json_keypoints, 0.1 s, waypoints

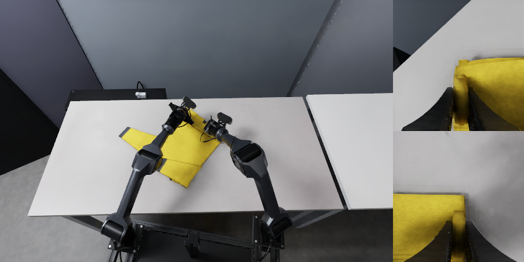R 462 -157 25, 35 -34 -87, -62 -79 6, 12. L 629 56 27, 72 -9 -69, -52 -73 -44, 12. Camera -136 -2 1013, 54 -1 -84, -3 -100 -1
{"right": {"points": [420.0, -115.3, 129.9, 471.9, -144.1, 24.4, 452.4, -169.0, 26.4]}, "left": {"points": [543.4, 66.5, 110.1, 621.0, 44.7, 19.9, 637.3, 67.9, 33.8]}}

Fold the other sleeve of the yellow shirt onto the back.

{"right": {"points": [421.6, -114.4, 129.7, 481.6, -133.1, 23.7, 447.6, -177.3, 26.9]}, "left": {"points": [541.4, 65.7, 97.1, 610.7, 36.1, -0.4, 640.4, 76.4, 24.5]}}
